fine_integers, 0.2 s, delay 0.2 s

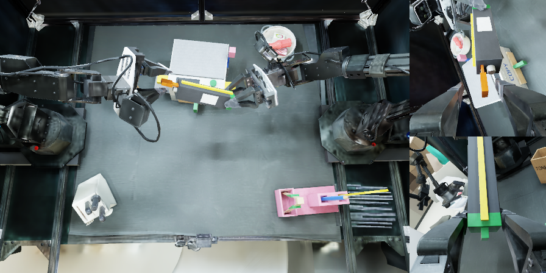R 38 -62 224, -30 95 -8, 78 20 -59, 36. L 55 84 297, 28 -76 -58, -61 33 -72, 41. Camera -236 -4 906, 25 0 -97, -1 -100 0
3836,-6215,22352,-13621,-9680,-4785,3638,5546,8386,29739,11065,-25129,14068,4054

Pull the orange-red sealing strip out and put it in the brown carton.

3826,-6214,22324,-13611,-9701,-4770,0,5382,8305,29067,11040,-25232,13879,4049
